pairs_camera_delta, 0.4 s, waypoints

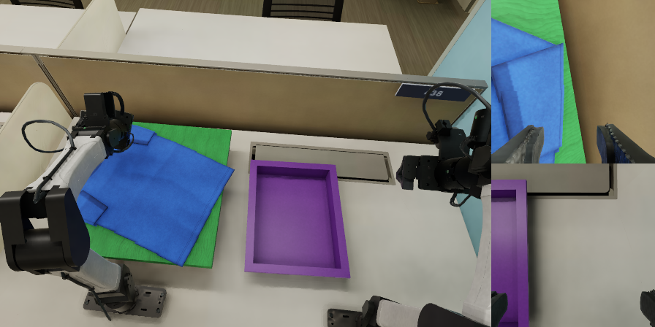R 385 29 643, 1 10 99, 100 9 -2, 81. L -357 -111 864, -14 -25 96, 25 -95 -21, 32. Camera 858, 3 -55 -84

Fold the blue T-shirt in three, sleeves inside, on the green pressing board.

R: position x=+0 y=+0 z=+0 grip=+1 | L: position x=+72 y=+72 z=-53 rotation rx=-5.5 ry=+6.3 rz=+29.2 grip=+1
